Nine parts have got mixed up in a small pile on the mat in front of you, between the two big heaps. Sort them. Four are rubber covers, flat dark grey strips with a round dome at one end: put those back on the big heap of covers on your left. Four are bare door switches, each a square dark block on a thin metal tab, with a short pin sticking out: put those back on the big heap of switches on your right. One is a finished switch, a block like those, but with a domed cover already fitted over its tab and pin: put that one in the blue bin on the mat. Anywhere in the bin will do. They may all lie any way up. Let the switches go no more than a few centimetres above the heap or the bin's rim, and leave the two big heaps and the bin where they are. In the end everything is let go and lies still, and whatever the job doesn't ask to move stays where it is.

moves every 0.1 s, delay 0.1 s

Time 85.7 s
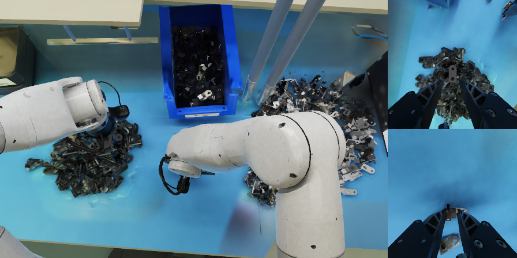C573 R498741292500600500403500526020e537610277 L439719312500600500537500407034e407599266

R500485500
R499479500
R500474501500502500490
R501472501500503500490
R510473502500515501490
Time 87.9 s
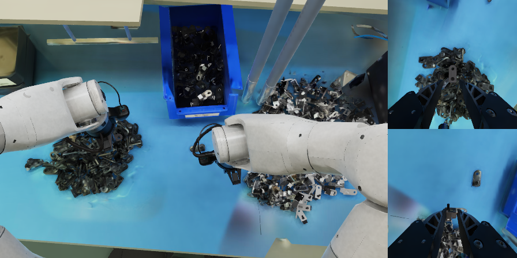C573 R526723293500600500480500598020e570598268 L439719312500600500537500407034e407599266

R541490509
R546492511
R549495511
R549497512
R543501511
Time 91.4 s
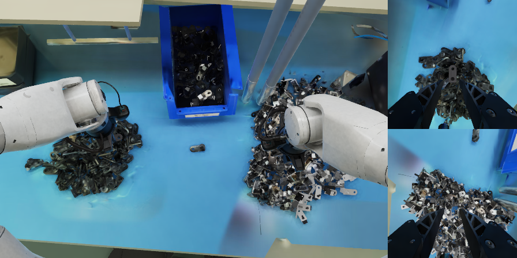C573 R562710300500600500480500598035e584589250 L439719312500600500537500407034e407599266

hold
hold
hold
hold
hold
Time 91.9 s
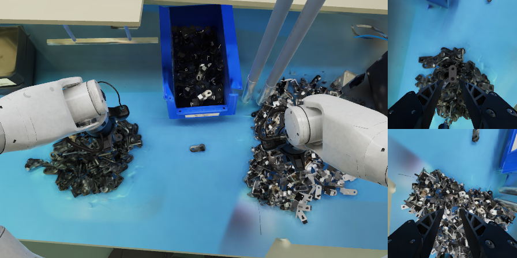C573 R562710300500600500480500598035e584589250 L439719312500600500537500407034e407599266

done
